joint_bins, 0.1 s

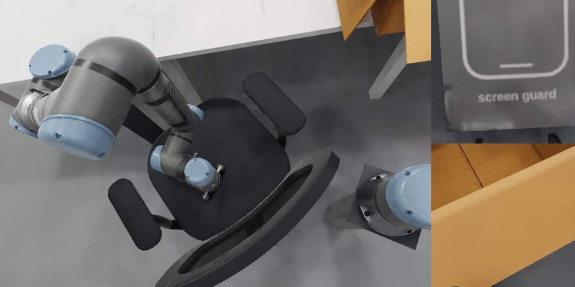R joints -72 -55 -112 -78 82 16, 376 -537 413, 45 -2 -89, -1 -100 2, 88. L joints -177 -146 -122 -3 90 187, -112 16 -254, 0 3 -100, 100 -7 0, 52. Camera -162 -254 833, 17 30 -94, 40 -89 -21

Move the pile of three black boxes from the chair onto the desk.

128 128 128 128 128 128 255 128 127 128 129 128 128 153
